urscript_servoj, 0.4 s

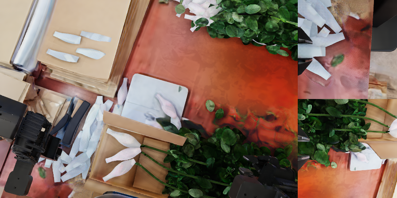R joints 39 -29 -6 -155 46 25 83, 259 -203 213, 33 37 -87, 94 -4 34, 24. L joints 4 73 -40 -119 -51 -44 -64, 153 292 46, -17 -1 -98, -2 100 0, 24. Camera 191 16 1002, 19 5 -98, 27 -96 0
servoj([0.6817, -0.5094, -0.1084, -2.7019, 0.8115, 0.4339, 1.4503]) # right
rq_move(199) # right
servoj([0.0726, 1.2791, -0.7020, -2.0836, -0.8923, -0.7607, -1.1176]) # left
rq_move(199) # left

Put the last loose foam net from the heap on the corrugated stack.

servoj([0.0631, 1.3961, -0.6565, -2.2039, -0.7534, -0.7226, -1.1630]) # left
rq_move(216) # left
